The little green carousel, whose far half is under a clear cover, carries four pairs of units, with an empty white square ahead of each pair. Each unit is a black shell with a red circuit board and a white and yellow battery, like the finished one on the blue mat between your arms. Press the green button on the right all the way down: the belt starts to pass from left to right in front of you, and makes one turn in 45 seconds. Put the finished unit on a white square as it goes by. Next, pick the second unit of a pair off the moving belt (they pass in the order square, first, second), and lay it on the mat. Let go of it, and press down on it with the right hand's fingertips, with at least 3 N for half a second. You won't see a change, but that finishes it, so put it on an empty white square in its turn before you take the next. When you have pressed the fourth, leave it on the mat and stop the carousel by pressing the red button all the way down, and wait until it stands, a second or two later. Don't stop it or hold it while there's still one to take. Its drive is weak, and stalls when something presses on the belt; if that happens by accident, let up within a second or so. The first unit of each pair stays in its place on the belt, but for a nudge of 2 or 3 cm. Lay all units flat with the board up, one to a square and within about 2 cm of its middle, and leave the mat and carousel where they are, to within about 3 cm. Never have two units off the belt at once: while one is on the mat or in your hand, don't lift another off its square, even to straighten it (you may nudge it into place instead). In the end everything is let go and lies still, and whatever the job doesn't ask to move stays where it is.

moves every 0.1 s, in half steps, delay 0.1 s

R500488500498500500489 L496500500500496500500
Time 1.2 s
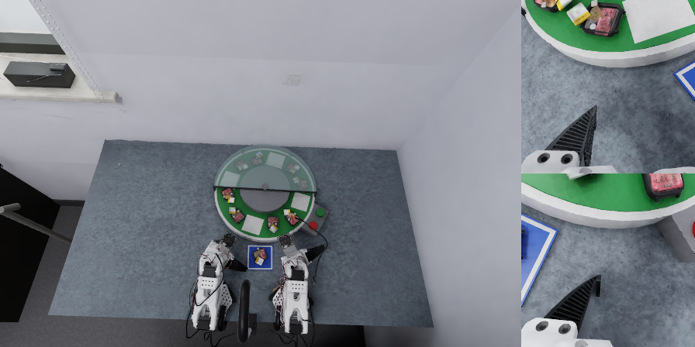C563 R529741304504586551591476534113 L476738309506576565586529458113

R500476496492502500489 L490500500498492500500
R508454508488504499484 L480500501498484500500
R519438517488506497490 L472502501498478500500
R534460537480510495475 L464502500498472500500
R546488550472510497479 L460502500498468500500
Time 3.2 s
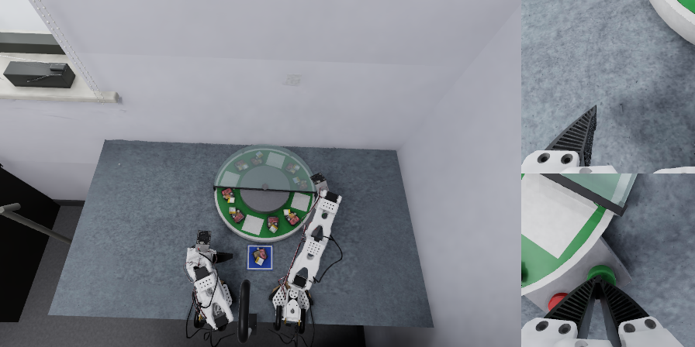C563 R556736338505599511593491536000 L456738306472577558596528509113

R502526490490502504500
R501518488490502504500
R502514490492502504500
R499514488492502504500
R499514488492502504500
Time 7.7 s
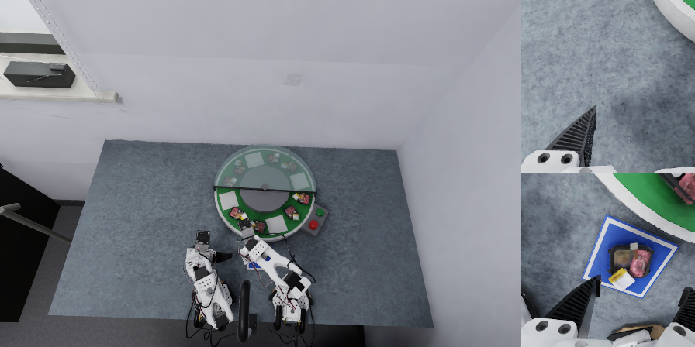C563 R499738298503600498594498535069 L456738306472577557596528509113

R494526504
R498536502
R502544500496502494500
R508540494494502494500
R508532494496500494500
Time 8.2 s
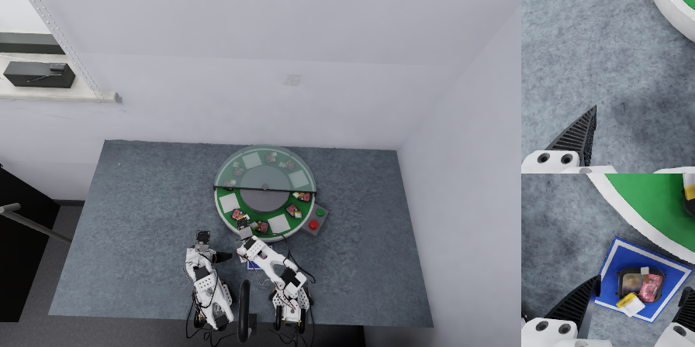C563 R496744301498600503594501534069 L456738306472577557596528509113

R516518495496500494492
R524506497494500494492
R530502499496500494483
R534504502496502494487
R524506499496502496474
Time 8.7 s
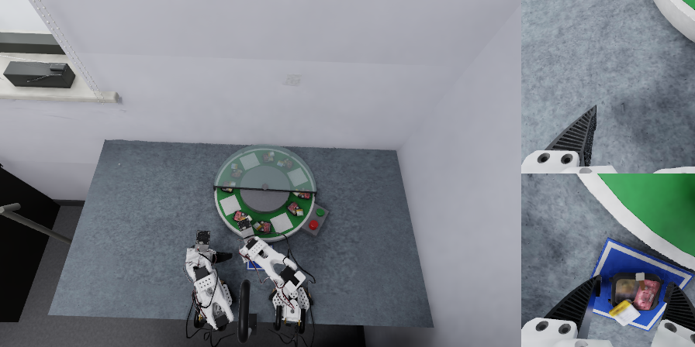C563 R499746302499600502593500536052 L456738306472577557596528509113

R514506495496502496480
R512506493494502494487
R512506493494502494492
R510504496496502496492
R508504496496500496492
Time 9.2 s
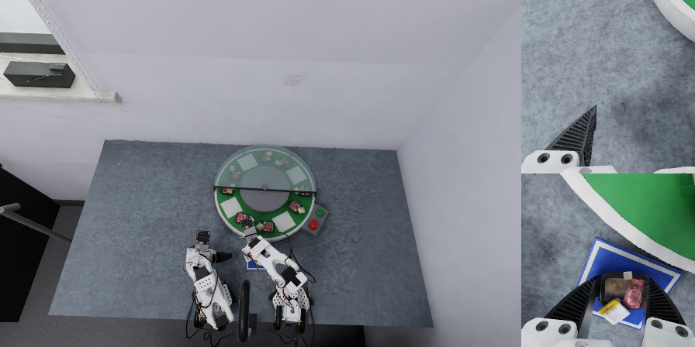C563 R499746302499600502594500535041 L456738306472577557596528509113

R504496500
R498488504
R498470506
R498458504
R494444506
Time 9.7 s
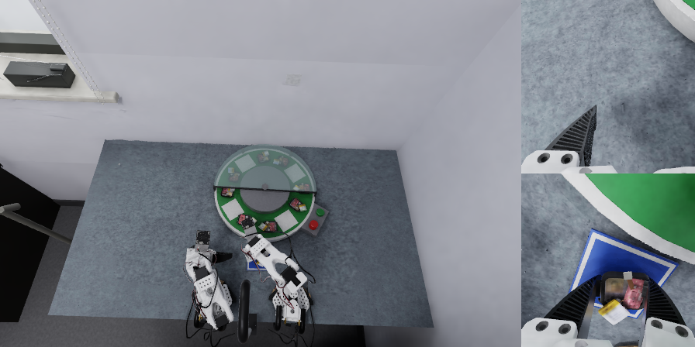C563 R501743300504600497594498535041 L456738306472577557596528509113

R494436506504500504490
R494458506506500504490
R496484506504500504490
R498494504
R498496504
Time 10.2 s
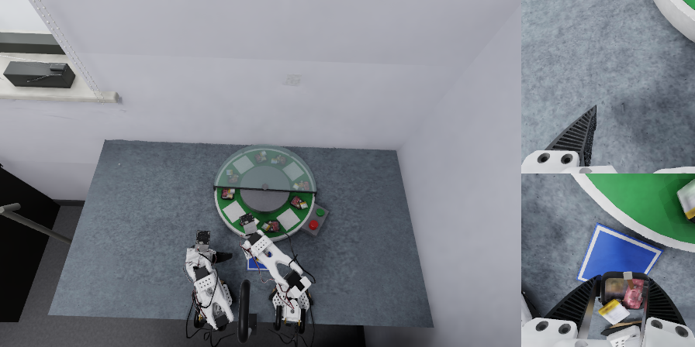C563 R501735301503600498594498535041 L456738306472577557596528509113

R496496504
R496494504
R498496502
hold
hold
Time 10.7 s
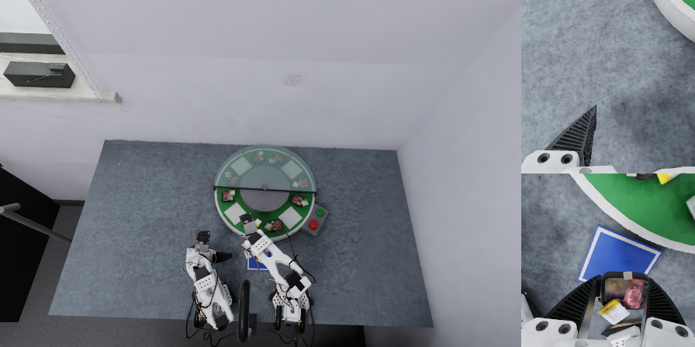C563 R500735301502600499594499535041 L456738306472577557596528509113

hold
hold
hold
hold
hold
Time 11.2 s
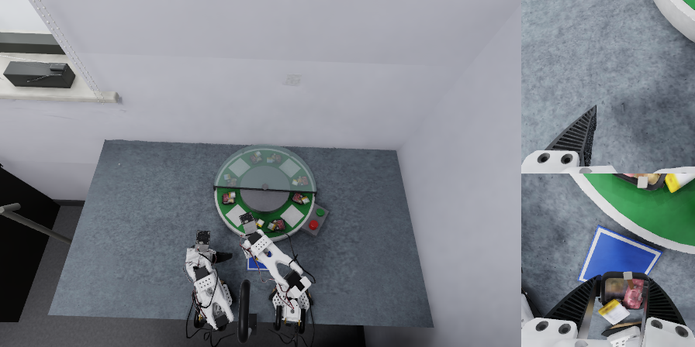C563 R500735302502600499594499535041 L456738306472577557596528509113

hold
R494492508500496500490
R489484517500494500490
R479490533500486500490
R474500543498478498490
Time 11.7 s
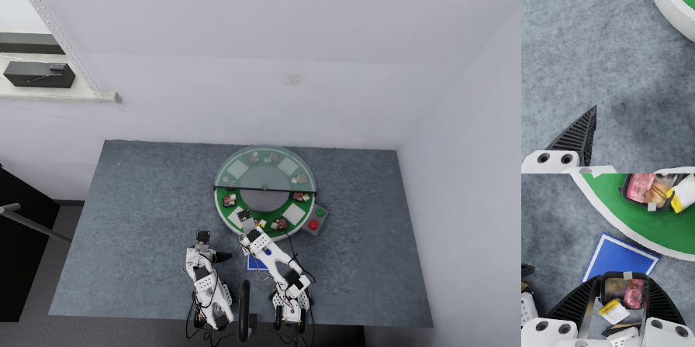C563 R497731305500600501591500540041 L456738306472577557596528509113

R468504551498472498490
R464504556498468498490
R467506558498466498490
R469506559498466498490
R472508551506466504490
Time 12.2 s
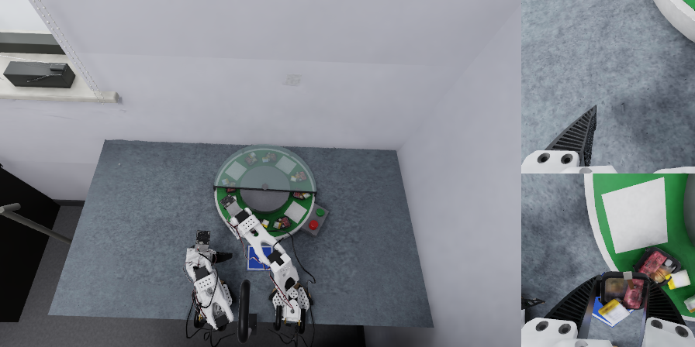C563 R489731319500600501576499565041 L456738306472577557596528509113

R474510547514464507490
R485512531508474504490
R493514518502482500490
R502522504496488494490
R508530496490492492490
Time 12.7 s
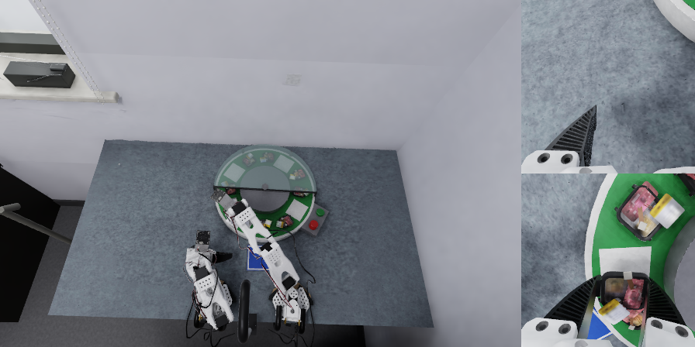C563 R485732325496600508559496581041 L456738306472577557596528509113

R510530494488492491490
R510530494488492491490
R510524492490494492490
R510516492496494496490
R510512490496492496519
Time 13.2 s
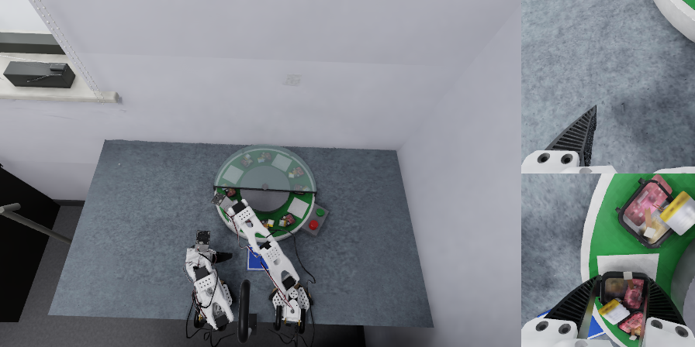C563 R488738323502600499554500584041 L456738306472577557596528509113

R506502490500492500519
R506496490500492500514
R507492488498492498500
R508484490500492500500
R508478492498492500500
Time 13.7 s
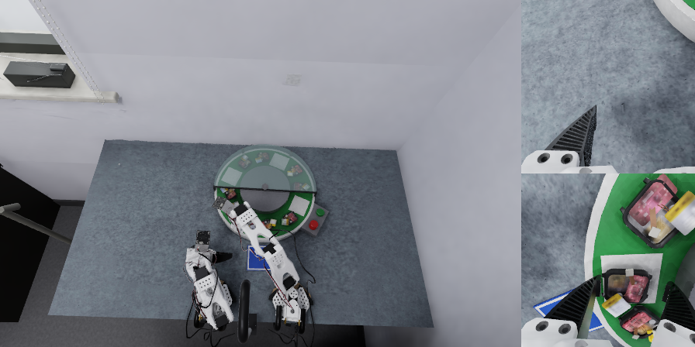C563 R490736321502600500547499588057 L456738306472577557596528509113

R504476500500496500500
R502480508502500502500
R499490516504502504491
R499500518504502504491
R499506514504500502490
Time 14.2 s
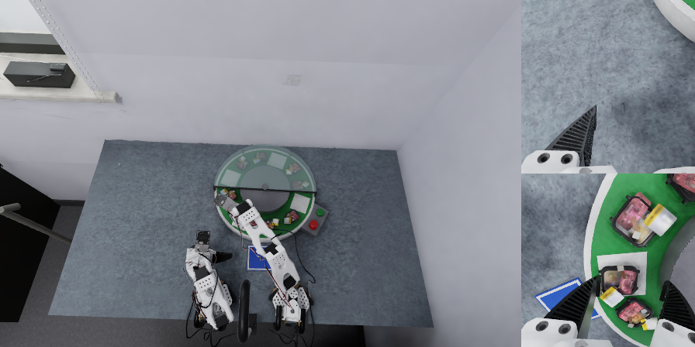C563 R490731323499600504547497588050 L456738306472577557596528509113

R501502512504500502494
R500504506
R500506502
R500506500
R500506498
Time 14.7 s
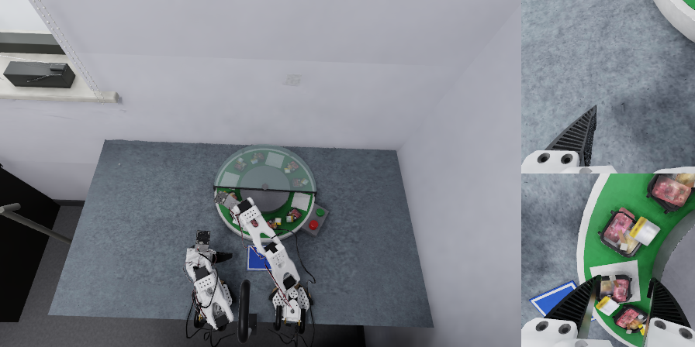C563 R490730325498600506547496588045 L456738306472577557596528509113

R500506500
R500506498
R500504500
hold
hold
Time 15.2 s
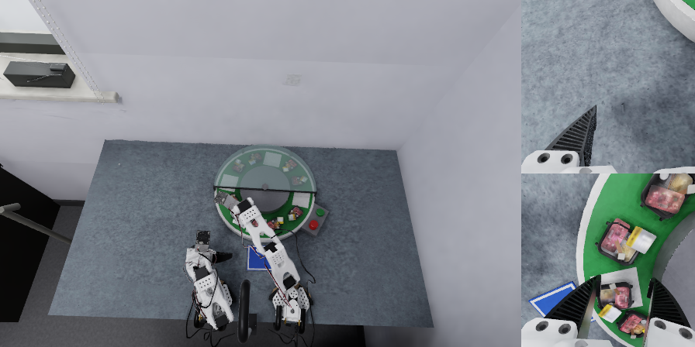C563 R490731325499600505547496588045 L456738306472577557596528509113

hold
hold
hold
hold
hold
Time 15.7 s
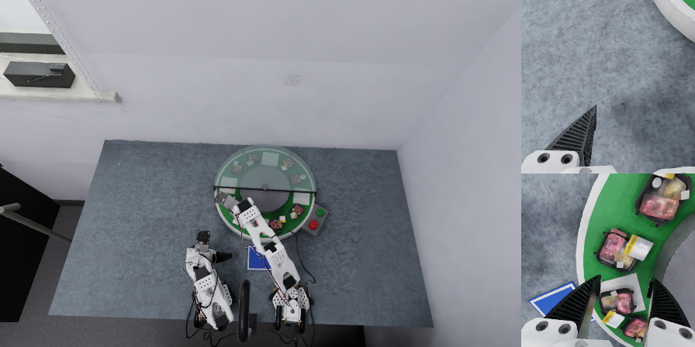C563 R490731325499600505547496588045 L456738306472577557596528509113

hold
hold
hold
hold
hold
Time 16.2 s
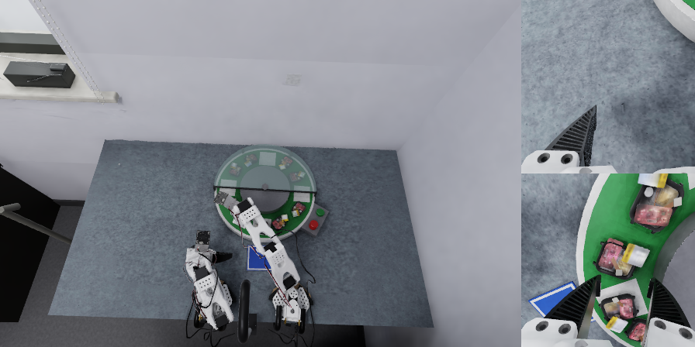C563 R490731325499600505547496588045 L456738306472577557596528509113

hold
hold
hold
hold
hold
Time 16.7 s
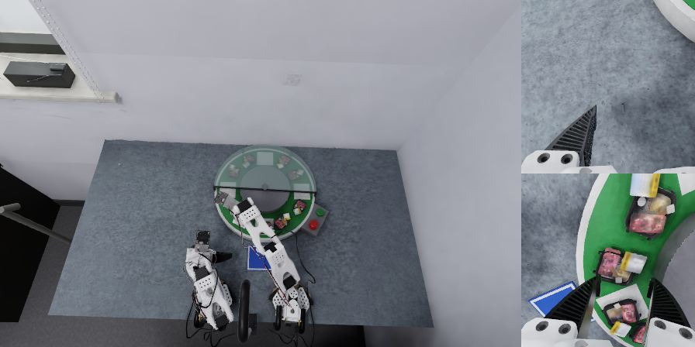C563 R490731325499600505547496588045 L456738306472577557596528509113

hold
hold
hold
hold
hold
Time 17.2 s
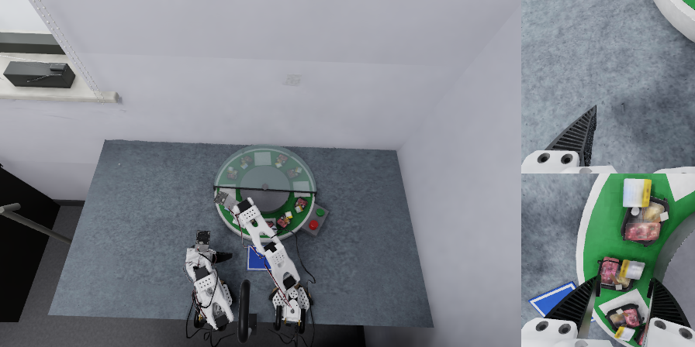C563 R490731325499600505547496588045 L456738306472577557596528509113

hold
hold
hold
hold
hold
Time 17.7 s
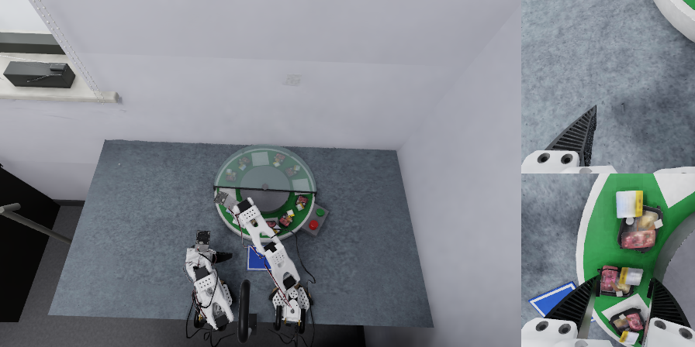C563 R490731325499600505547496588045 L456738306472577557596528509113

hold
hold
hold
hold
hold
